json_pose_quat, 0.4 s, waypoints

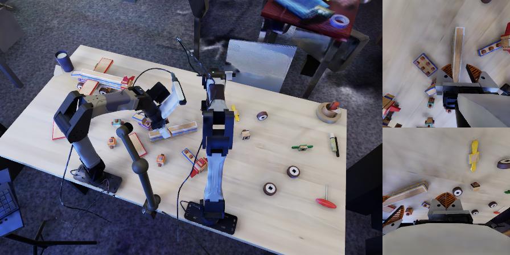R 380 -145 90, -2 -9 -100, 27 -96 8, 0. L 295 49 72, 18 -29 -94, -83 -56 1, 56. Camera -246 -248 1037, 51 17 -85, 32 -95 0
{"right": {"position": [0.380, -0.145, 0.090], "rotation": [0.045, 0.989, 0.138, -0.019], "gripper": 0.000}, "left": {"position": [0.295, 0.049, 0.072], "rotation": [0.085, 0.869, -0.463, 0.148], "gripper": 0.056}}

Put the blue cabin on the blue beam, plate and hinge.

{"right": {"position": [0.381, -0.145, 0.089], "rotation": [0.045, 0.989, 0.139, -0.020]}, "left": {"position": [0.301, 0.042, 0.046], "rotation": [0.082, 0.870, -0.463, 0.148], "gripper": 0.058}}
